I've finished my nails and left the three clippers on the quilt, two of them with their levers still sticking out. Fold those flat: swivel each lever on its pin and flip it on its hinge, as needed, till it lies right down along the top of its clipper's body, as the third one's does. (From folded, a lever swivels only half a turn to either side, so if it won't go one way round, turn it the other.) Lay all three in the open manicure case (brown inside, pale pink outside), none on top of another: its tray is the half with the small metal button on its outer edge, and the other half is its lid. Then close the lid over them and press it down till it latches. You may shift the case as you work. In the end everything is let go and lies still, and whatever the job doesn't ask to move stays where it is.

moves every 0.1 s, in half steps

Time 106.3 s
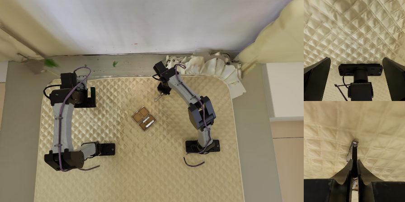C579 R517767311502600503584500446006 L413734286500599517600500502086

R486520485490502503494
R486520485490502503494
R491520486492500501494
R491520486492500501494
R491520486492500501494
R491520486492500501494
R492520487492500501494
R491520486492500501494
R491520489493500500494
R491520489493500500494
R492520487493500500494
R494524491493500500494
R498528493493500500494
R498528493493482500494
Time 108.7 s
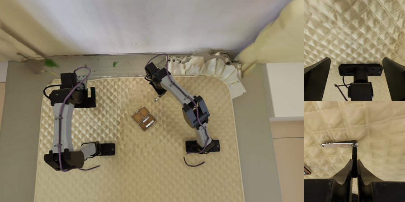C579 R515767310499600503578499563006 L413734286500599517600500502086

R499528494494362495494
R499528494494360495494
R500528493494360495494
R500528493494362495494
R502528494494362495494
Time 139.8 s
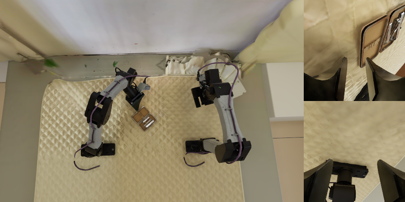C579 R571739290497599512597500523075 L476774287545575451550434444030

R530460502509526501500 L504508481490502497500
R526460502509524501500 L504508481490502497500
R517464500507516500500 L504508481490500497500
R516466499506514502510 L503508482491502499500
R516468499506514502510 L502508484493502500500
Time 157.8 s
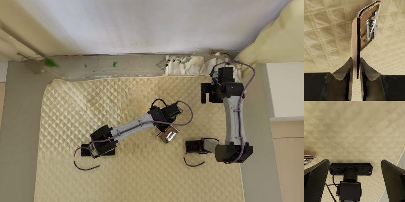C579 R578733292499599517600501502086 L516756254529595485563469429010

L418550504537530564490
L418550504539530565490
L415550505540528567490
L416550506542526568490
L415548508545526567490
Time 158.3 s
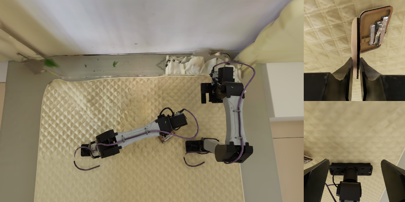C579 R578733292499599517600501502086 L514757253513599505557497418010

L415546508548524567490
L415544508550522567490
L419542510552518565490
L420540511554514564490
L423536513554510562490
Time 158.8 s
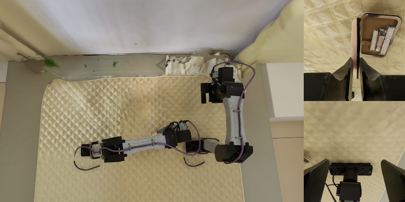C579 R578733292499599517600501502086 L512760250499596530547527416010

L427532516555508560490
L431528517552506558490
L431528519549504555490
L430528521543502553490
L431530524538500553490
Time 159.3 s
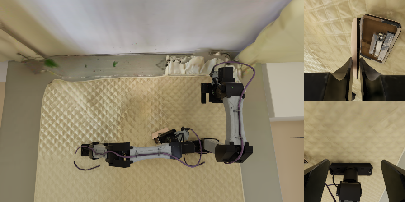C579 R578733292499599517600501502086 L512761248492587548543546423010

L430528525532500551490
L428528527526500549490
L428528527522502548490
L428528527517502547490
L428528527517502547490
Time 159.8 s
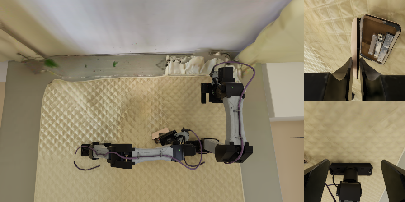C579 R578733292499599517600501502086 L512762247490585551544550425010

L428528527517504547490
L428528527517504547490
L430528525517504547490
L428528527517504547490
L428528527517504547490
L428528527517504547490
L428528527517504547490
L428528527517504547490
L430526525517504547490
L430526525517502547490
L430526525516502546490
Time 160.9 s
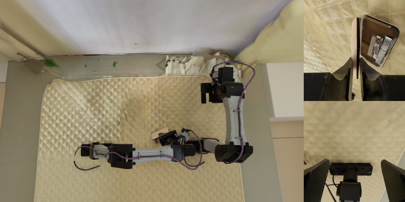C579 R578733292499599517600501502086 L512762248490584553543551426010

L431526524516502546490
L431524524514504545490
L431524524514504545490
L432524522514504545490
L432524522514504545490
L435524522514504545490
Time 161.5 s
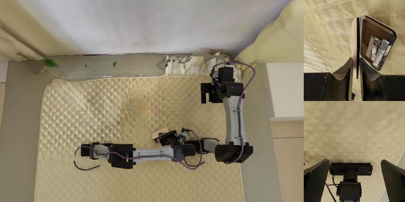C579 R578733292499599517600501502086 L512762248489584553543552426010

L437522518514504545490
L443522518514504545490
L445522514513506544490
L449520512514506542490
L453518510512506541490
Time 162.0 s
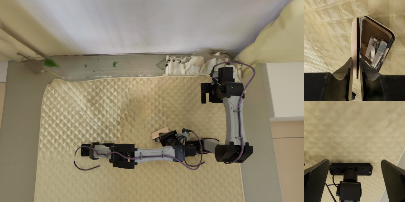C579 R578733292499599517600501502086 L512763248487583554541554427010

L459518509511506540490
L461518509512506538490
L465516507511506535490
L468516506512506534490
L471516506512506531490
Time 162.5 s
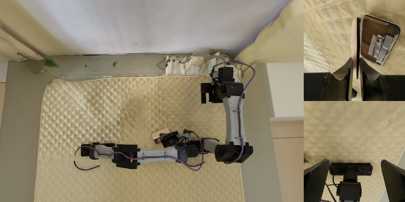C579 R578733292499599517600501502086 L513763247484582554538556426010

L475516507512506531490
L479514502512508528490
L483514500511508525490
L486512499512508524490
L490512497511508523490
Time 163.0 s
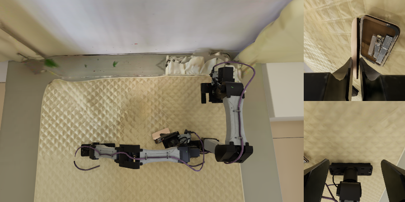C579 R578733292499599517600501502086 L514763247481581555535558427010

L491510496510508520490
L492510497509508519490
L488510499510508517490
L484510501509506519490
L480510503509506519490
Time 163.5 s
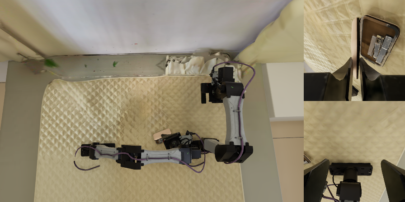C579 R578733292499599517600501502086 L516763246482581556534558426010

L480510503509506519490
L480510503509506519490
L480510503509506519490
L480510503509506519490
L480510503509504519490
L479508505507504518490
L480508507505500514490
L480506507503500512490
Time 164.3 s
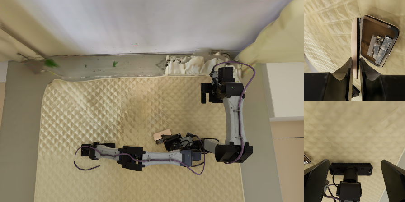C579 R578733292499599517600501502086 L516764245481579559530561427010

L479506509503498512490
L479506509503498512490
L479506509503498512490
L480506507503498512490
L479506509503498512490
L480506507502498511490
L480506507502498511490
L480506507502498511490
L480506507502498511490
L480506507502498511490
L480506507502498511490
L479506505502500511490
L479506505502500511490
L479506505502500511490
L479506505502498511514
L479506505502498511512
L479506505502498511510
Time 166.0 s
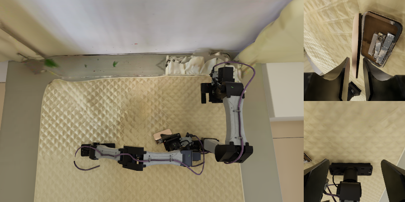C579 R578733292499599517600501502086 L515765245479578559528563428021

L486500505501500506500
L491496506
L495496504
L500488500
L502482497501500496500
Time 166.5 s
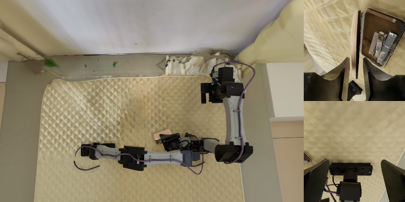C579 R578733292499599517600501502086 L513765245477577559527564428021

L504472491500500493500
L509464487498500489500
L513456485491500486500
L519450484483500483500
L521446485468500479500
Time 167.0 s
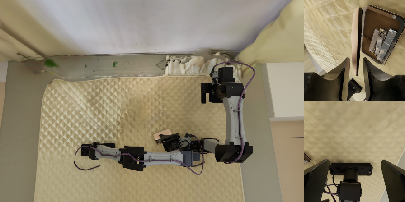C579 R578733292499599517600501502086 L513764244476578557528562427021

L521442488457500478500
L522438494447502474500
L526438499444502472500
L525448503442504468492
L527460500442506465492
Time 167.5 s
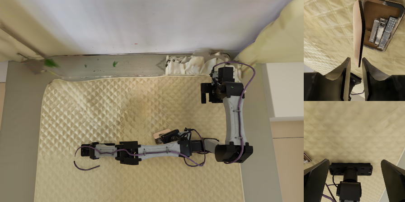C579 R578733292499599517600501502086 L512760245478592533533539414016

L531468495456508465495
L529474494460508466495
L531478495463508466495
L531480498463508466500
L529480504464506464491
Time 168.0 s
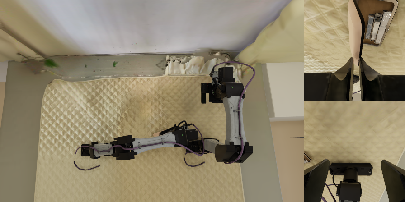C579 R578733292499599517600501502086 L512759246485598512536517408005

L527480507466504465491
L528480506475506470500
L530482500483506473500
L532484496490508476500
L532484496493508475500
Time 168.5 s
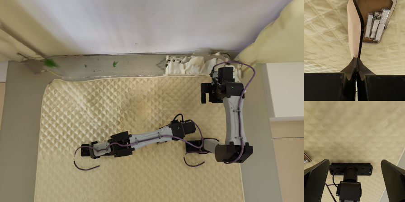C579 R578733292499599517600501502086 L511759248488599502537506407000

L531482498495506476500
L531482498495506476500
L530482500497506478500
L530482500497504478500
L530482500497504478500
L532482501497504478500
L530482500497504478500
L530482500497504478500
L530482500497504478500
L532482501497504478500
L530482500497504478500
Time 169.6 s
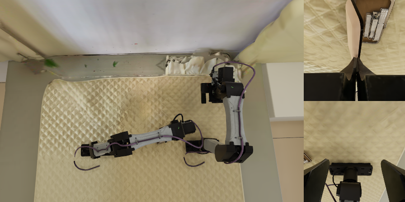C579 R578733292499599517600501502086 L511759247489599501537505407000

L529482501497504478500
L530482502499504477500
L530482502498504479500
L529482504498504479500
L529482504498504479500
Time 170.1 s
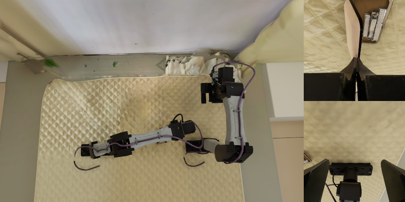C579 R578733292499599517600501502086 L512759247490599500536504407000

L529482504500502480500
L529482504500502480500
L529482504500502480500
L529482504500502480500
L529482504500502480500
L529482504500502480532
L526482504500502480532
L518484503499502484524
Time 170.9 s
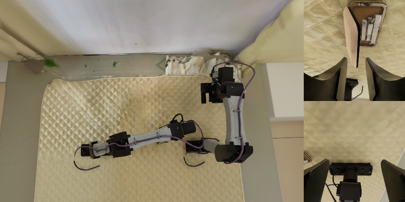C579 R578733292499599517600501502086 L515758247496600500536502407031

L507488500499502492500
L504496498
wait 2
L501504498
L504510498
L507518498
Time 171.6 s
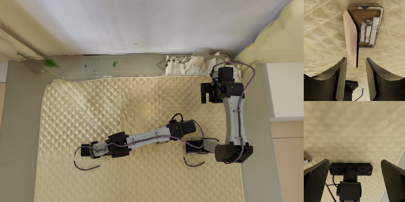C579 R578733292499599517600501502086 L516757248500600500535500406031

L508526499499502502500
L510530493
L509534487
L510538480498502506500
L510542473498502506500
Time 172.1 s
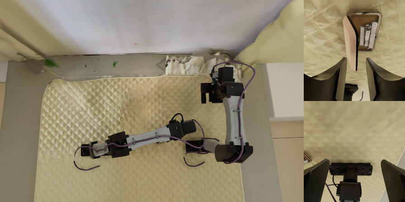C579 R578733292499599517600501502086 L518758248503600501535500406031

L509546464497502508507
L508550459497502508507
L507554460497498510505
L507556463497496510500
L508558466497496510500
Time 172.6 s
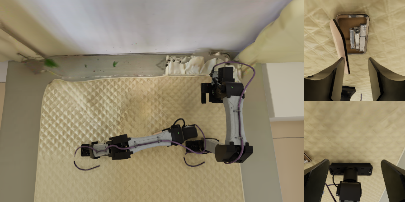C579 R578733292499599517600501502086 L520760243503600501532500405039

L506560465497496510500
L504566468497496510500
L501572471497494510500
L499576477499494512500
L497576483501494513500
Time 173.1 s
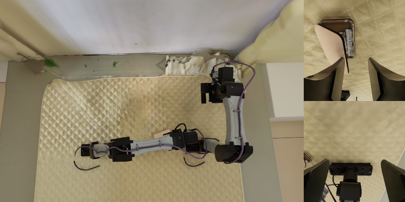C579 R578733292499599517600501502086 L522764236505600498532497405039

L496570492502496514500
L494566498502496514500
L492562504503496512500
L490562507505496514500
L487560508506496512500
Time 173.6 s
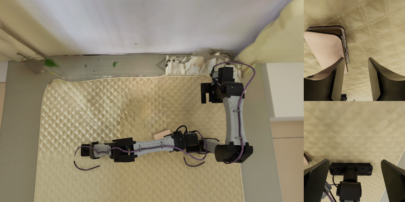C579 R578733292499599517600501502086 L523768234505600496532495405039

L489560509508496513500
L489560509508496513500
L489552509508498513500
L487548508508498513500
L487544508506498512500
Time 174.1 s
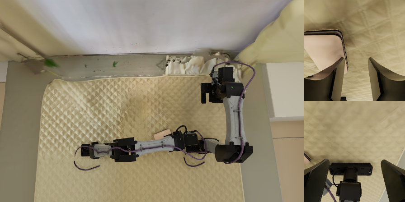C579 R578733292499599517600501502086 L523770234505600496532495406039

L487544508508498513500
L487544508508498513500
L485544507507498515500
L487544508508498513500
L487544508506498512500
L487544508506498512500
L487544508507498515500
L485542507507498515500
L487542508508498513500
L487542508506498512500
L487542508506498512500
L487542508506498512500
L485542507507498515500
L485542507507498515500
L487540508506498512500
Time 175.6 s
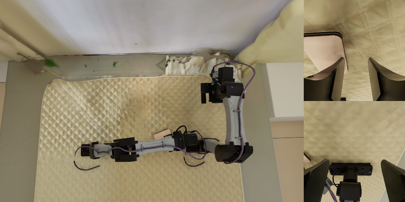C579 R578733292499599517600501502086 L523771234504600496533495406039

L487536508506498512500
L487536508506498512500
L487536508506498512500
L487536508506498512500
L487536508506498512500
L487516508506498512500
L487498508506498512500
L487470511506498512500
L488444513507498510500
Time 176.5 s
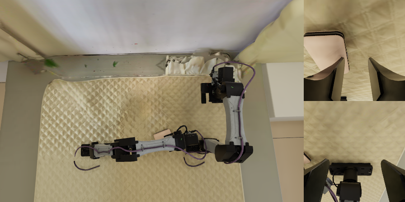C579 R578733292499599517600501502086 L523770235503600498533497406039

L490428527504498508500
L488424543501498508500
L483444547500498510540
L478466541501500513540
L472490524498502516532
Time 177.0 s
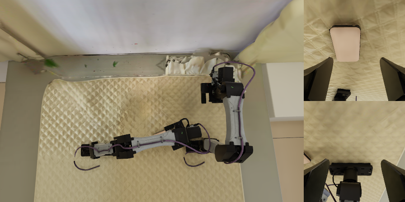C579 R578733292499599517600501502086 L525759243505600500536498407079

L475498514498504516509
L481494513499504512505
L487488515499504509500
L489486519498504506500
L489488515498502506500
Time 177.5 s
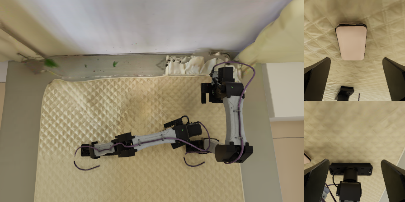C579 R578733292499599517600501502086 L524759246503600500535499406086

L485492507499502509500
L487494501499504509500
L488496499497504508500
L488494499498504506500
L488494499498502506500
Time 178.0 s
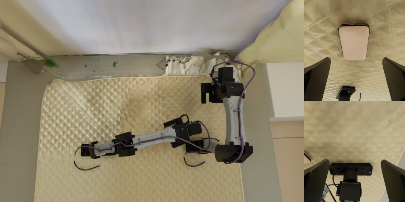C579 R578733292499599517600501502086 L524759247502600500534499406086

L490494497498502506500
L488494496498502506500
L490494497498502506500
L490494497498502506500
L490494497498502506500
L488494496498502506500
L490494497498502506500
L490494497498502506500
L491496499
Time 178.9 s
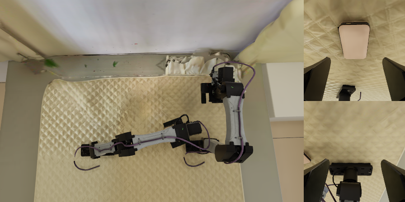C579 R578733292499599517600501502086 L523759246501600500534499406086

L492496497
L494496498
L494496498
L494496498
L491498499
L492498497
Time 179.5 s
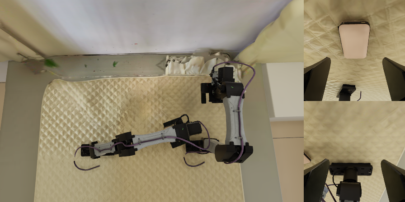C579 R578733292499599517600501502086 L523758246501600500534499406086

L494498498
L494498498
L496498499
L496498499
L496498499
L496498499
L496498499
L496498499
L497498498
hold
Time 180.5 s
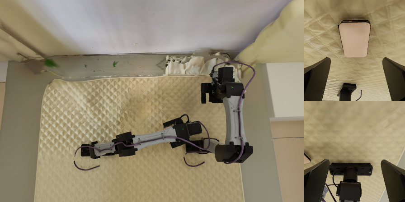C579 R578733292499599517600501502086 L523758246499600499533500406086

hold
hold
hold
hold
hold
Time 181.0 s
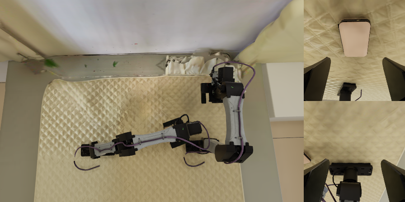C579 R578733292499599517600501502086 L522758246499600499533500406086

done
